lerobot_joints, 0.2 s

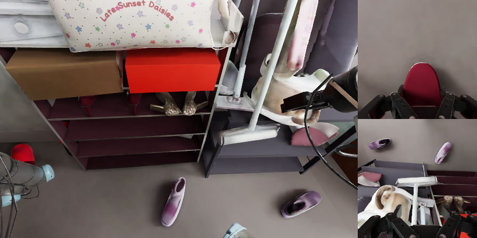R joints 45 -126 111 -96 -70 -42, 379 -357 797, 49 1 -87, -3 100 -1, 87. L joints 117 -11 80 -181 -91 3, 604 751 43, 34 15 -93, -41 91 0, 75. Camera 87 0 1134, 62 -11 -77, -10 -99 6
{"right_j1.pos": 45.3, "right_j2.pos": -126.3, "right_j3.pos": 110.9, "right_j4.pos": -96.0, "right_j5.pos": -69.6, "right_j6.pos": -42.4, "right_grip.pos": 99, "left_j1.pos": 117.0, "left_j2.pos": -10.5, "left_j3.pos": 80.3, "left_j4.pos": -181.2, "left_j5.pos": -91.3, "left_j6.pos": 3.1, "left_grip.pos": 86}

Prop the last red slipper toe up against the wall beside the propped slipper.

{"right_j1.pos": 45.3, "right_j2.pos": -126.3, "right_j3.pos": 110.9, "right_j4.pos": -96.0, "right_j5.pos": -69.6, "right_j6.pos": -42.4, "right_grip.pos": 99, "left_j1.pos": 116.9, "left_j2.pos": -10.7, "left_j3.pos": 80.6, "left_j4.pos": -182.0, "left_j5.pos": -91.3, "left_j6.pos": 3.1, "left_grip.pos": 40}
